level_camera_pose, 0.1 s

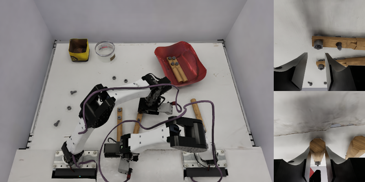R -13 957 257, 6 96 28, -98 0 21, 27. L 28 917 409, 1 100 1, -18 1 -98, 38. Camera 978, 0 87 49, 100 0 0
R497739314506596528402500521027 L507729352501600501482501402038

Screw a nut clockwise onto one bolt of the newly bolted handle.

R497740314506597525402501521000 L506731351500600500537500407039
